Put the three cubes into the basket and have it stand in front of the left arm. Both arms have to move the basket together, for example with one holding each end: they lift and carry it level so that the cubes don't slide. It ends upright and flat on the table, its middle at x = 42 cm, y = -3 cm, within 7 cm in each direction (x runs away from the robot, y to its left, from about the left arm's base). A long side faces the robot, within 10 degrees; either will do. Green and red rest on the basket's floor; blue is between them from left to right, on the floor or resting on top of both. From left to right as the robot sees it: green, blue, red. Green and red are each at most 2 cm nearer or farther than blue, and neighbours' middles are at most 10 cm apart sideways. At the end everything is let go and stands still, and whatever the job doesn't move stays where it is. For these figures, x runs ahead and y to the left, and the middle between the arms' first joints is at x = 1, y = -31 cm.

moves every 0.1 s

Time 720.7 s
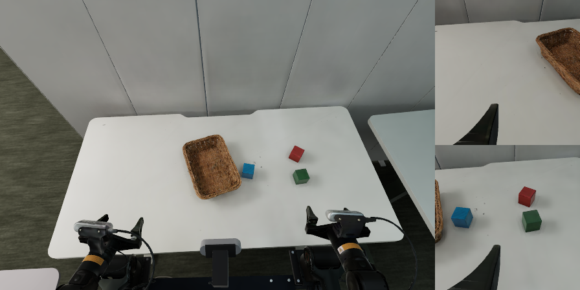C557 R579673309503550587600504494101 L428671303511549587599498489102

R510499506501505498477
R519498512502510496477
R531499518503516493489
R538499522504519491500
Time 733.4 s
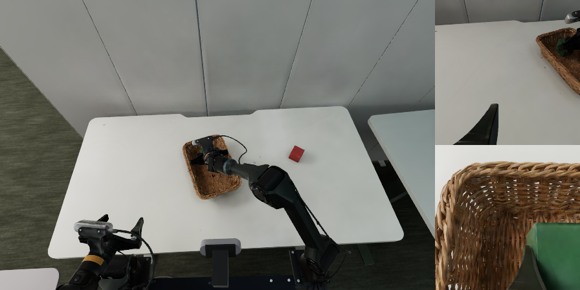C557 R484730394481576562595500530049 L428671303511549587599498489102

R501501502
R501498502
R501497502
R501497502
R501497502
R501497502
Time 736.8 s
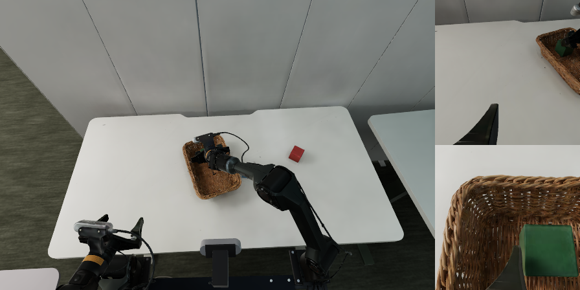C557 R486722392480576562595499531067 L428671303511549587599498489102

R539463490495494486500
R545479493493492483500
R540492496493494486500
R540499496492492486510
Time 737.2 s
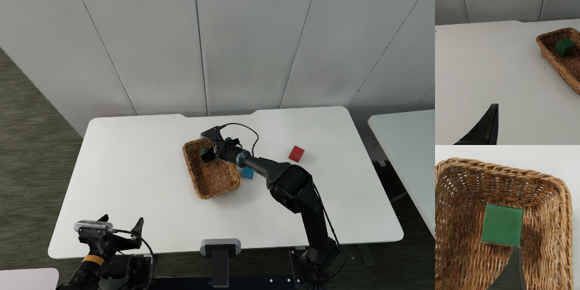C557 R499712390489582556590485540070 L428671303511549587599498489102

R542500495491490485510
R531500496493492489505
R531501494492490490500
R534501493490489490500
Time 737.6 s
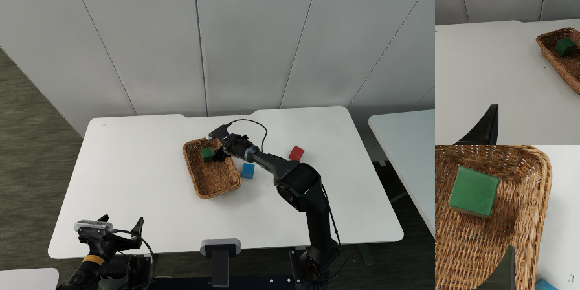C557 R510711388495588547583477551077 L428671303511549587599498489102

R537501489488485489500
R539501488487483489500
R535500486487482491500
R531500484487481493500
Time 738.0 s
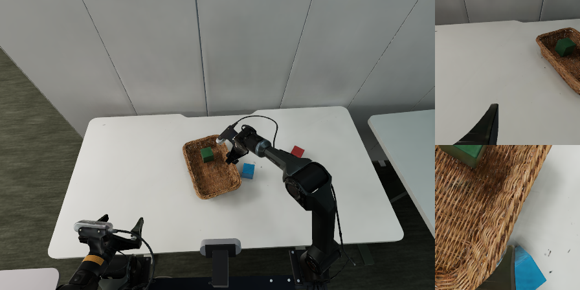C557 R521711385498594533568477569077 L428671303511549587599498489102

R527499483487480496500
R524499482487479498500
R521500482488479500500
R518501482489478502500
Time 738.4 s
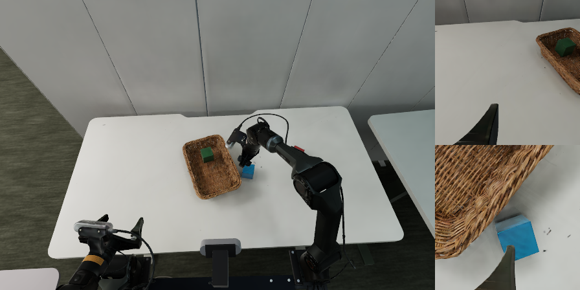C557 R529711379494598519549487586077 L428671303511549587599498489102

R514503482490478503500
R512504482491478505500
R507509487493484505500
R504512491496489504500
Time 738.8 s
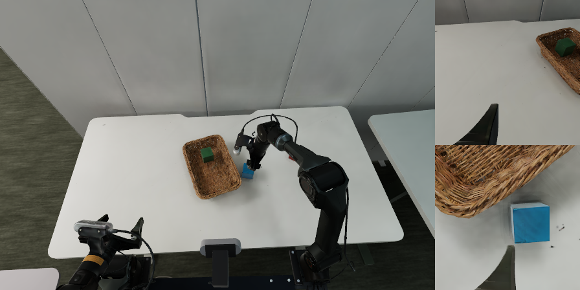C557 R533712375486599508528496596077 L428671303511549587599498489102

R501513494498494503500
R500513496498496502500
R500512499499497502500
R500512501
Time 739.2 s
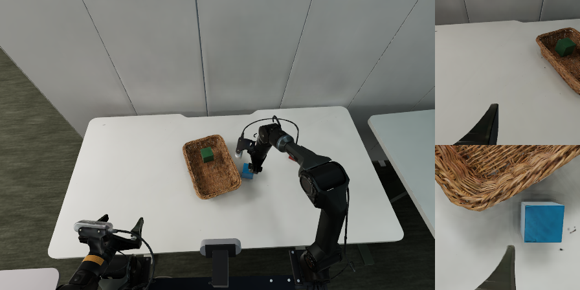C557 R533715373484599505523499597077 L428671303511549587599498489102

R501514501499498502500
R501515501
R500512501
R500509502
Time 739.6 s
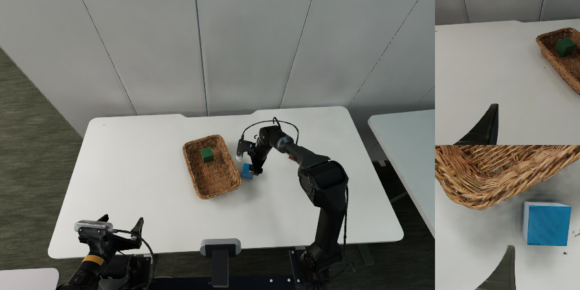C557 R533717372484599503520500598077 L428671303511549587599498489102

R500506502
R500506502
R500505502
R500505502
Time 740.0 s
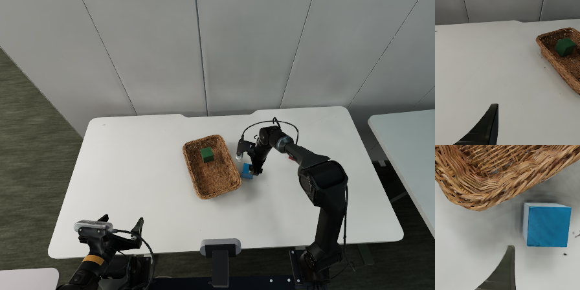C557 R533718372483599504521500598077 L428671303511549587599498489102

R500504501
R501503501
hold
hold
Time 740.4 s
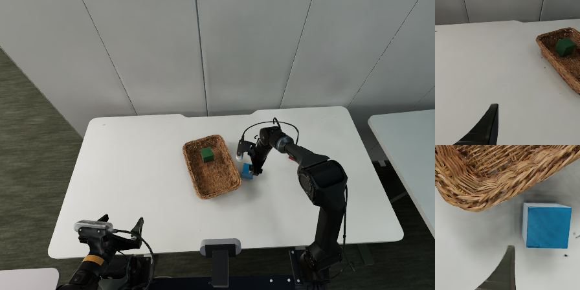C557 R533719373483598503521500598077 L428671303511549587599498489102

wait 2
R498510501
R497520503
R496527504
R495527503
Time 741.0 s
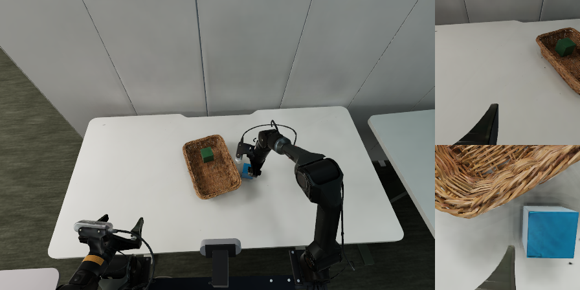C557 R533724373483598503522501598077 L428671303511549587599498489102

R495522503
R495517503
R496513502
R496511501
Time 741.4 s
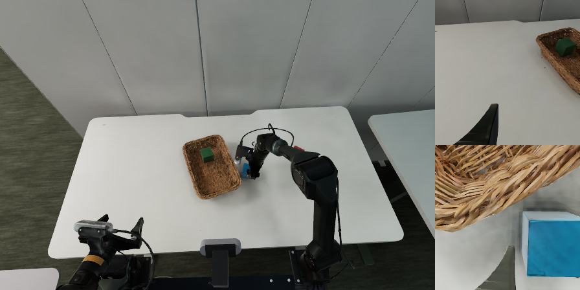C557 R532732374483598503523501597077 L428671303511549587599498489102

R496510500
R496509500
R495508500
R495508499
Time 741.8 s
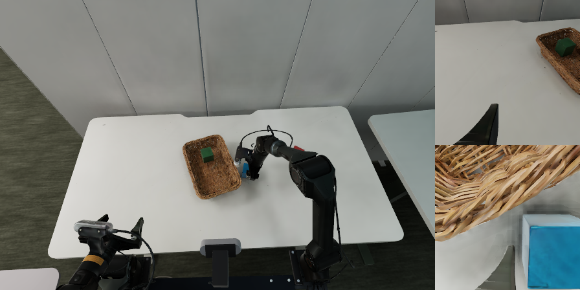C557 R532735375483598503523501597078 L428671303511549587599498489102

R495506499
R496504499500499500460
R496501499500499500460
R496500499500499500460
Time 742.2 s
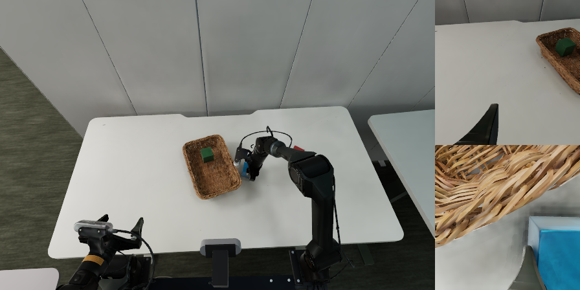C557 R532736375483598503523501597049 L428671303511549587599498489102

R496499499500499500460
R496499499500499500460
R496500499500499500460
R497499499
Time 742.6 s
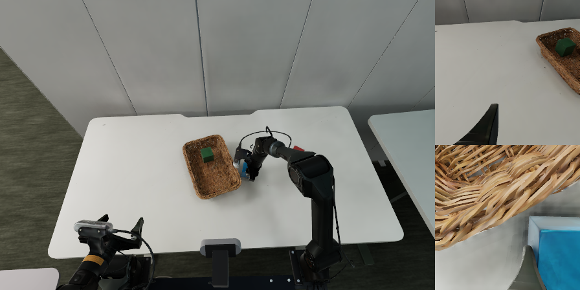C557 R531736374483598503522501597049 L428671303511549587599498489102

hold
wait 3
R500483500
R500467500
R495448503501503501490
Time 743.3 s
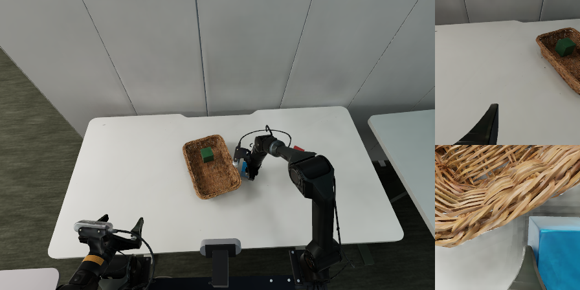C557 R530732374482598503522501597049 L428671303511549587599498489102

R491435505501506500490
R482439506501513500490
R475447505500519499490
R470463504500523499490
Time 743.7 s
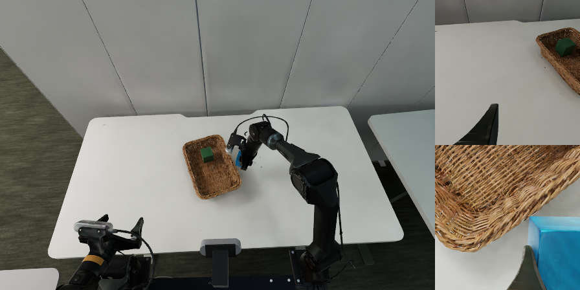C557 R523714377483598507536500593049 L428671303511549587599498489102

R469473504500524500490
R468485504500524500490
R468493503500524500490
R466497503500524501490
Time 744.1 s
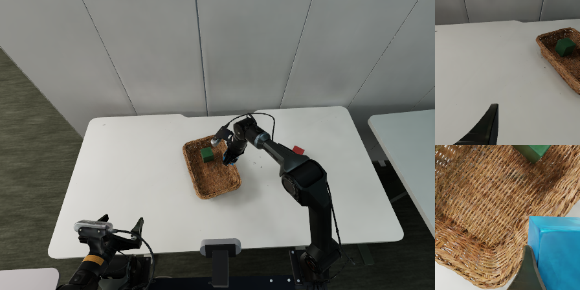C557 R510709378485598511559500581049 L428671303511549587599498489102

R465498503501525502490
R464501503501525502490
R463505502501525502490
R467514501501522502490
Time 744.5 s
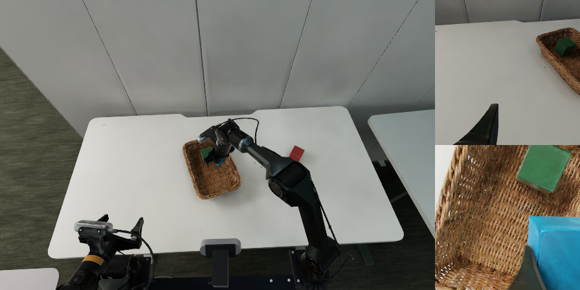C557 R497712378487598515579501562049 L428671303511549587599498489102

R471523501500519501490
R477523502501515501490
R485523505501510501490
R492521507502506501490
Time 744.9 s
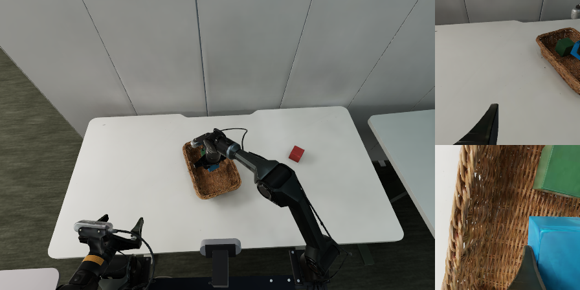C557 R490722376490598515587501549049 L428671303511549587599498489102

R496517509502503500490
R498514508
R499511507
R498507507502501500490
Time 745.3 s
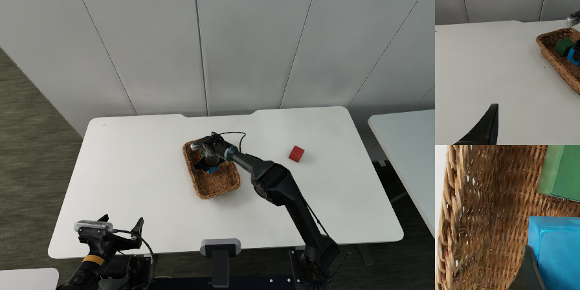C557 R490727376491599515588501548049 L428671303511549587599498489102

R499506506
R499506505
R499504505
R498504506
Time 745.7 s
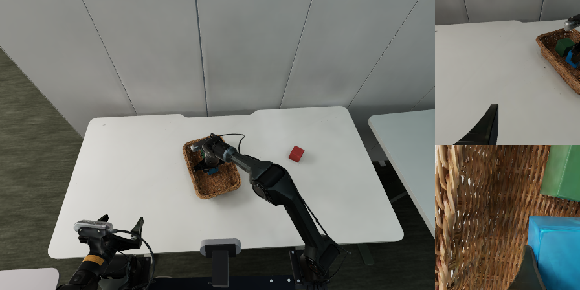C557 R489731377492599514588501547049 L428671303511549587599498489102

R499504505502500500490
R500502505
R500499505
R500498505
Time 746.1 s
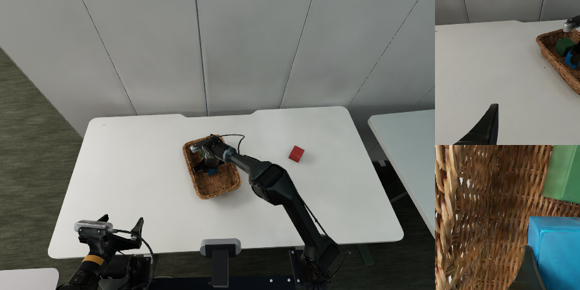C557 R489732377492599514588501547049 L428671303511549587599498489102

R500498504
R501498504
R501498504
R501498504
R500498503
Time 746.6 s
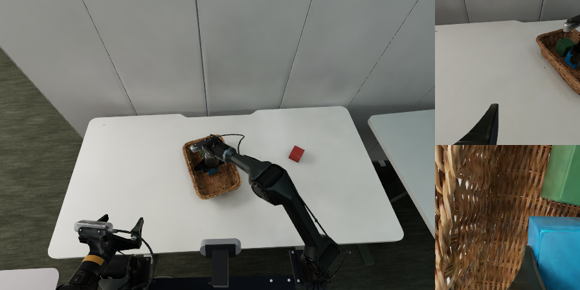C557 R489732377492599515588500547049 L428671303511549587599498489102

R500498502
R500498502
R500499501
R500499501
hold
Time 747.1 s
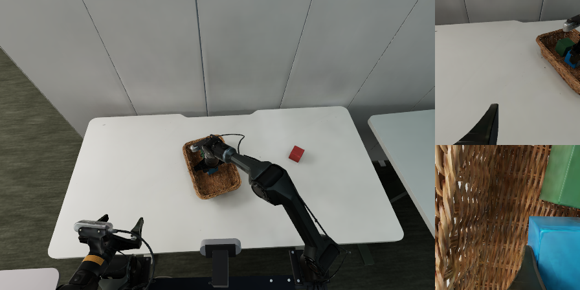C557 R489732378492598516588500547049 L428671303511549587599498489102

hold
hold
R500499500499500500520
R500499500499500500520
R501499500500500500516
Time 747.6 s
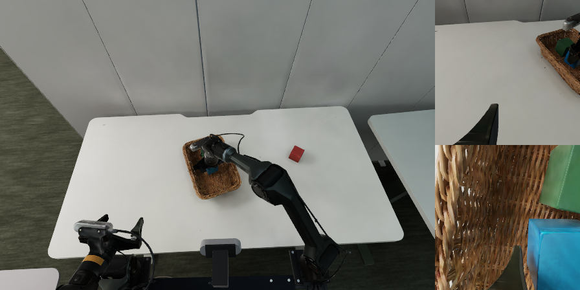C557 R488731378491598517588500547067 L428671303511549587599498489102

R502502498
R502502498
R502502498
R502502499
R503485497500500501500
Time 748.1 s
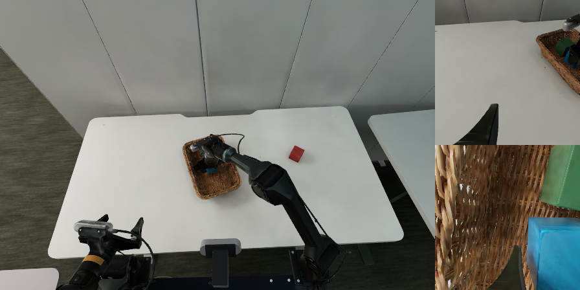C557 R489732378491598516588500547068 L428671303511549587599498489102

R504468496502500502500
R514452500503504503500
R523444505504507503500
R532456510502510502500
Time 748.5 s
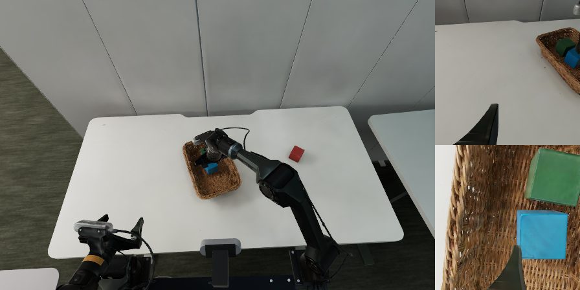C557 R492717379488597520590501544068 L428671303511549587599498489102

R539471514501512501500
R542483514500512500500
R543491513500513500510
R543493514500513500510
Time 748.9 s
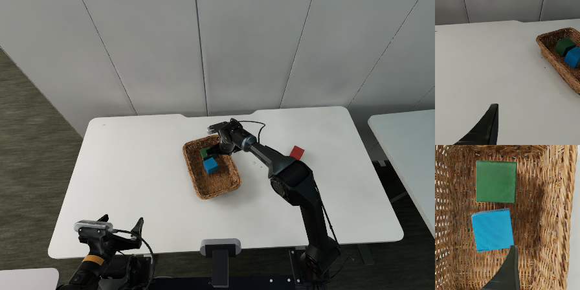C557 R506711383491597522595502531075 L428671303511549587599498489102

R542494515501513500505
R528495512501509500500
R528495512502509500500
R533495512502510500500
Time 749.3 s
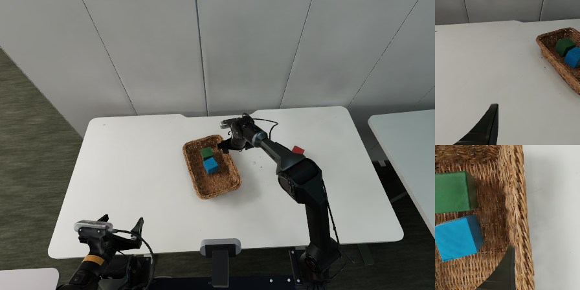C557 R517710387494597522598501519078 L428671303511549587599498489102

R538495513502512500500
R529496511502509500500
R530496510502510500500
R534496509502511500500
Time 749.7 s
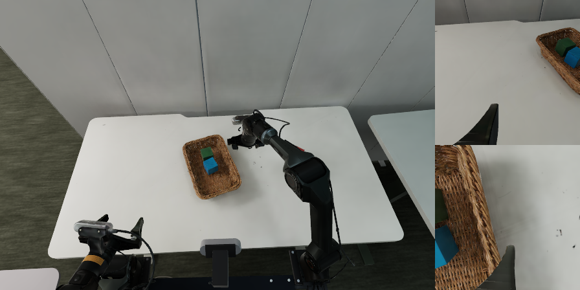C557 R528710390498597522600501507078 L428671303511549587599498489102

R539495510502512500500
R529495509502509500500
R530495508503509500500
R534495506503511500500
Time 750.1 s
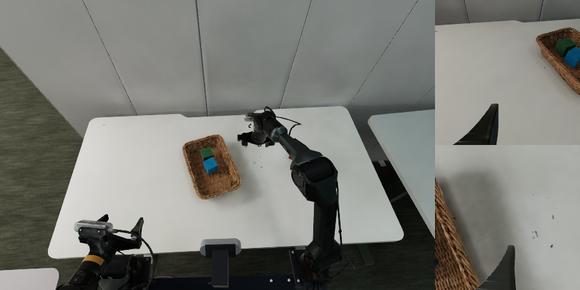C557 R538709392500597523600500497078 L428671303511549587599498489102

R540495506502512500500
R531495506502509500500
R531495504502509500500
R535496502502511500500
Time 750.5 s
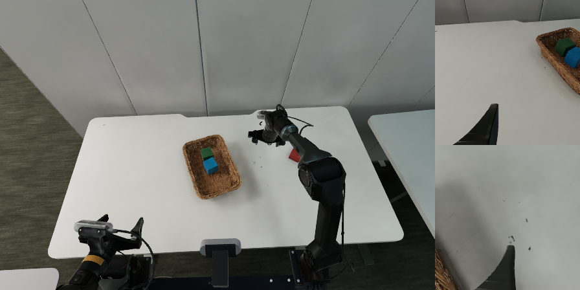C557 R551709393503597523599500484078 L428671303511549587599498489102

R540495502502513500500
R530496503502510500500
R531496501502510499500
R535496499502511499500
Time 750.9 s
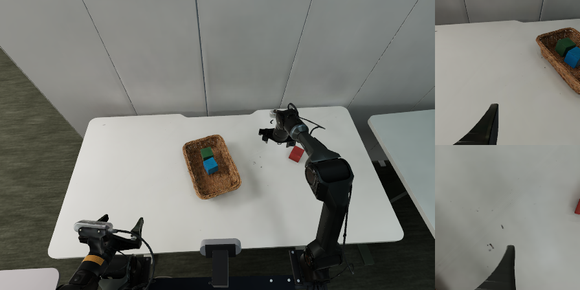C557 R562708392507597522596500471078 L428671303511549587599498489102

R541496498503513499500
R531496500503509500500
R531500500503509499500
R533504499502510499500
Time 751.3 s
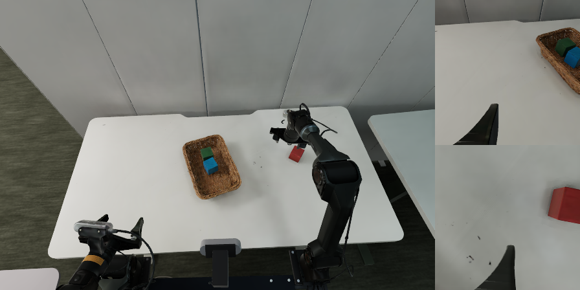C557 R573708391510597522592500460078 L428671303511549587599498489102

R535506497502511499500
R530504498502509499500
R521508501502506500500
R513511503502504500500
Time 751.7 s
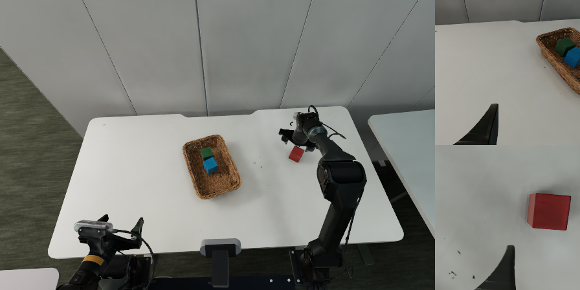C557 R582711390512597521587500451078 L428671303511549587599498489102

R510514503502503500500
R508516502
R507516502
R506514502501501499500
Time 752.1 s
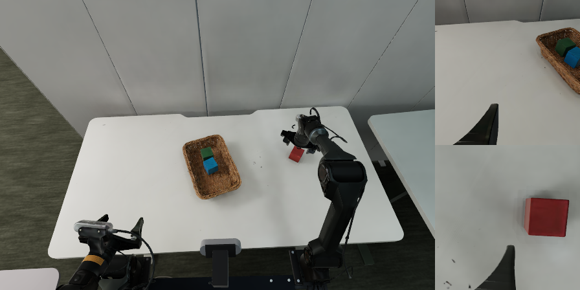C557 R584715390512597522586500449078 L428671303511549587599498489102

R506512502
R505511502500502499500
R505511502
R505511502
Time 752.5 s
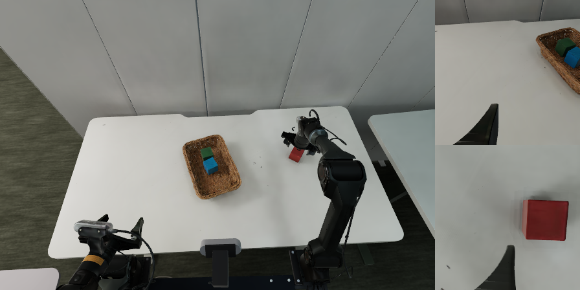C557 R585717390513597522585500448078 L428671303511549587599498489102

R504508502
R503505502
R502504502
R502504502
R502504502
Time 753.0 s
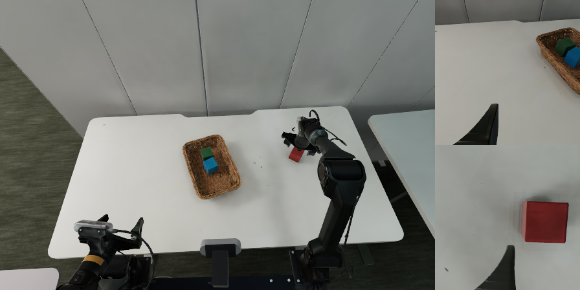C557 R586718390513597522585500447078 L428671303511549587599498489102

R502504502
R501502501
hold
hold
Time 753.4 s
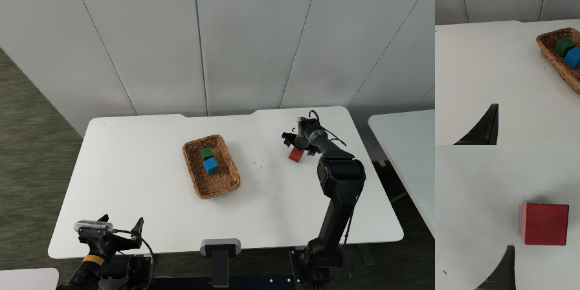C557 R586719391514597522585500447078 L428671303511549587599498489102

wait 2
R502511502
R505522505500501500500
R506528506
R506528505
